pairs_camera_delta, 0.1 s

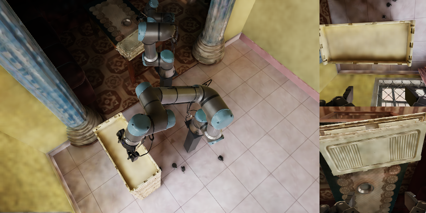R -169 -809 1909, -41 3 91, -78 51 -37, 88. L -168 208 987, -32 48 82, 54 80 -26, 88. Camera 2162, 0 -46 -89

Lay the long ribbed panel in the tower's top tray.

R: position x=+0 y=+0 z=+0 rotation rx=+0.0 ry=+0.0 rz=+0.1 grip=-41 | L: position x=+0 y=+0 z=+0
